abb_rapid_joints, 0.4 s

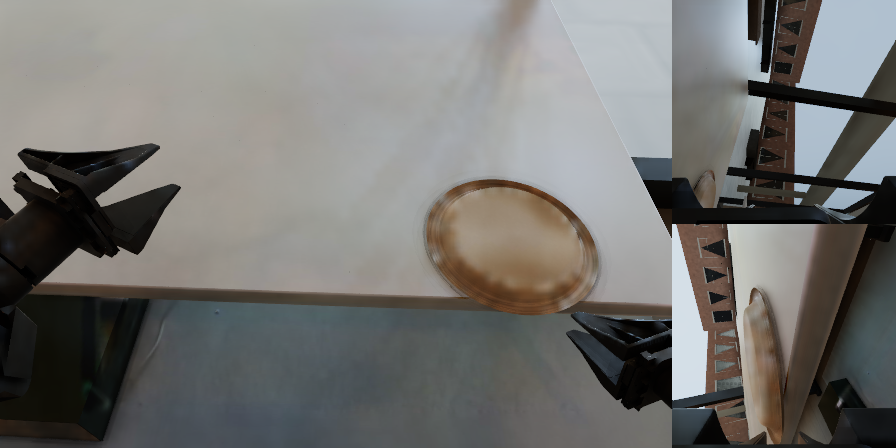R joints -27 119 15 77 -45 71, 327 -250 17, 89 33 -32, -30 -10 -95, 26. L joints 18 98 29 70 46 -100, 391 217 190, 88 -47 2, 6 15 99, 51. Camera 61 36 533, 62 1 -78, 3 -100 1
T_ROB_R: MoveAbsJ [-27.3,118.6,15.3,77.0,-44.6,71.3], vmax, fine, tool0;
T_ROB_R: g_MoveTo 26.5;
T_ROB_L: MoveAbsJ [17.8,98.4,29.1,70.5,45.8,-100.2], vmax, fine, tool0;
T_ROB_L: g_MoveTo 50.6;

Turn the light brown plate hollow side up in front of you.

T_ROB_R: MoveAbsJ [-23.1,122.6,18.7,79.4,-40.3,73.9], vmax, fine, tool0;
T_ROB_R: g_MoveTo 23.9;
T_ROB_L: g_MoveTo 49.7;
